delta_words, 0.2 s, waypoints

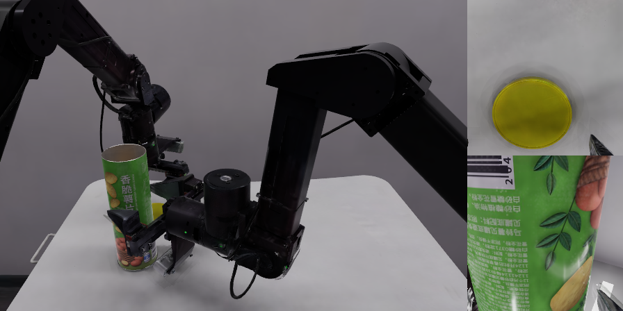R -159 324 523, -86 2 51, -51 1 -86, 86. L -166 399 660, 5 99 11, 93 0 -36, 87. Camera 447, 0 42 91, 100 0 0

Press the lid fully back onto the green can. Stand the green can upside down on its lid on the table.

R right 0 tipaway 0 open 2 L down 3 tipaway 0 open 1
